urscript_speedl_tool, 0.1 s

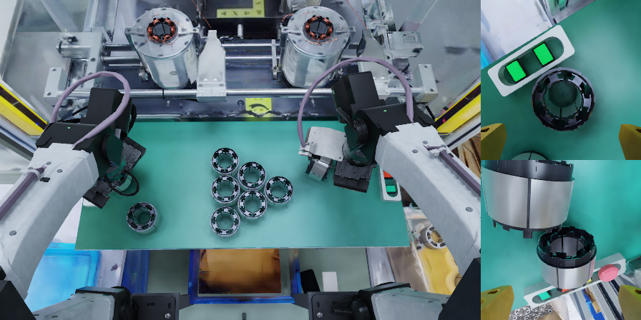R 229 633 239, 23 95 19, 25 -25 94, 76. L -255 640 212, -29 94 16, 50 1 87, 81. Camera 722, 0 94 35, 100 0 0

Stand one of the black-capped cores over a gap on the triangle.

speedl(in_tool([0.001, 0.009, 0.092, -0.02, 0.03, 0.02]), a=5) # right
rq_move(49) # right
speedl(in_tool([0.002, 0.000, 0.006, -0.02, 0.02, -0.02]), a=5) # left
rq_move(36) # left
